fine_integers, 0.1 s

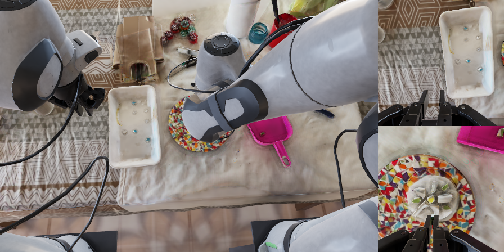R 365 -94 64, -1 0 -100, -86 -51 0, 6. L 346 221 206, 0 1 -100, -5 -100 -1, 21. Camera -3 -2 863, 41 -5 -91, -6 -100 2
36530,-9363,6421,-27270,15589,144,637,34559,22101,20589,-31351,857,27,2080

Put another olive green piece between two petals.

37281,-8615,5510,-27187,15780,-17,3,34552,22091,20592,-31351,867,31,2141
